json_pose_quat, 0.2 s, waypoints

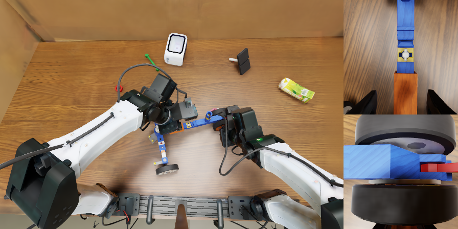R 268 -163 46, 46 18 -87, 26 -96 -6, 22. L 272 24 116, 13 -40 -91, -97 -25 -3, 44. Camera 42 6 748, 38 5 -92, 2 -100 -5
{"right": {"position": [0.268, -0.163, 0.046], "rotation": [0.061, -0.959, -0.120, -0.250], "gripper": 0.022}, "left": {"position": [0.272, 0.024, 0.116], "rotation": [0.122, 0.769, -0.601, 0.180], "gripper": 0.044}}

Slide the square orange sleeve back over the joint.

{"right": {"gripper": 0.016}, "left": {"position": [0.270, 0.021, 0.096], "rotation": [0.127, 0.774, -0.600, 0.158]}}
